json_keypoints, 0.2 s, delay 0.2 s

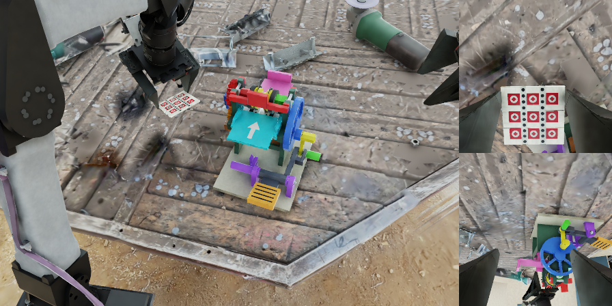R 396 -247 174, 1 26 -96, -100 6 0, 78. L 406 237 117, 28 30 -91, 72 -70 -1, 69. Camera -82 1 558, 61 15 -78, 15 -99 -8
{"right": {"points": [394.0, -278.3, 289.8, 444.5, -249.8, 173.9, 346.6, -243.8, 174.2]}, "left": {"points": [372.4, 200.6, 226.6, 438.0, 205.5, 116.7, 373.9, 267.5, 117.4]}}

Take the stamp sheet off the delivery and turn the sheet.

{"right": {"points": [394.0, -278.3, 289.7, 444.0, -249.7, 173.7, 347.1, -243.8, 174.1]}, "left": {"points": [404.1, 196.5, 140.2, 460.7, 257.4, 45.2, 384.6, 276.9, 44.8]}}
